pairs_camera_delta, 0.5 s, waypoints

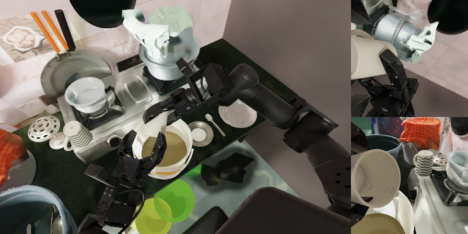R -74 20 597, -78 49 38, 53 20 83, 76. L -81 32 563, 29 -86 42, 84 2 -54, 108. Camera 819, 0 -54 -84

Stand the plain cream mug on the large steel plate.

R: position x=+95 y=-60 z=+39 rotation rx=+10.3 ry=+16.2 rz=+6.4 grip=-41 | L: position x=-117 y=+39 z=+16 rotation rx=-11.3 ry=-10.9 rz=+5.2
